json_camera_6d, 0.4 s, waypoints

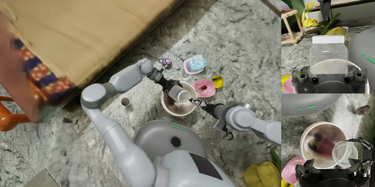R 312 58 832, -20 -12 97, -84 -49 -24, 90. L 248 7 944, 76 53 37, -59 80 7, 90. Camera 1305, -1 -12 -99
{"right": {"position": [0.312, 0.058, 0.832], "rotation": [-0.506, 0.863, -0.001, -0.838, -0.492, -0.236], "gripper": 0.090}, "left": {"position": [0.248, 0.007, 0.944], "rotation": [0.253, 0.273, -0.928, -0.595, 0.801, 0.073], "gripper": 0.090}}

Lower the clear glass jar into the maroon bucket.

{"right": {"position": [0.304, 0.060, 0.819], "rotation": [-0.501, 0.865, 0.000, -0.840, -0.487, -0.238], "gripper": 0.096}, "left": {"position": [0.266, 0.031, 0.941], "rotation": [0.222, 0.189, -0.957, -0.553, 0.833, 0.036], "gripper": 0.049}}
